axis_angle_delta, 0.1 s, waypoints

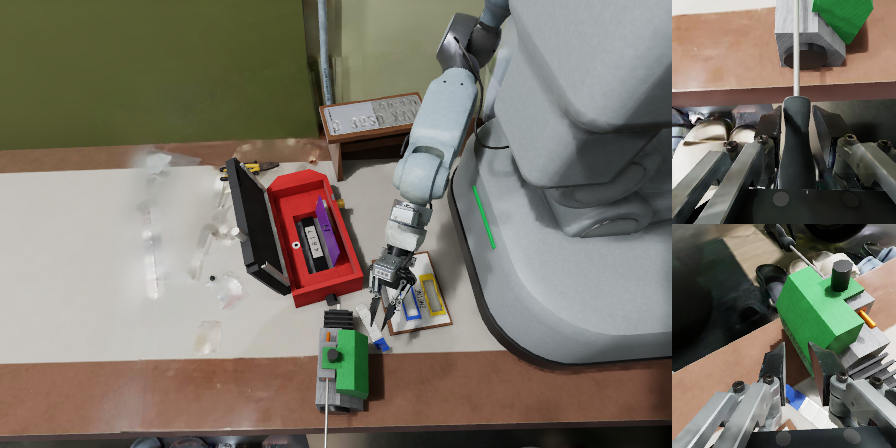R 286 194 160, 34 71 -62, 86 -50 -10, 21. L 406 413 120, -2 -55 -84, -100 9 -4, 27. Camera 379 439 911, -3 -54 -84, -100 8 -1

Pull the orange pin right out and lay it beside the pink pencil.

right position: 5.4 -1.0 2.1; rotation: -0.42 0.18 0.89 9.4; gripper: 2.0
left position: 0.5 2.4 0.1; rotation: 0.58 -0.80 0.18 0.8; gripper: 0.0
